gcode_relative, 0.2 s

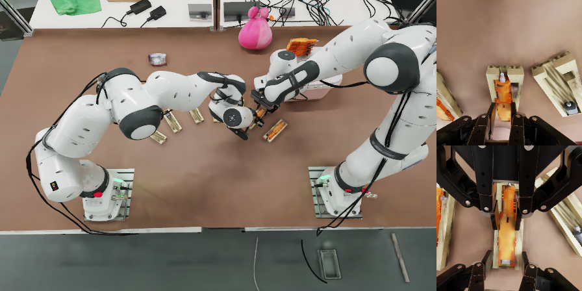R 383 -223 20, -11 9 -99, 66 75 0, 45. L 337 -184 34, 44 -42 -80, 67 74 -2, 24. Camera -233 21 1052, 38 -1 -93, -2 -100 0

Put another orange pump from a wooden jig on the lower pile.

T1 G91 G1 X0.1 Y0.3 Z-0.1 A0.0 B0.0 C0.0 S4.8
T2 G91 G1 X-0.1 Y0.4 Z19.7 A0.0 B0.0 C0.1 S0.0
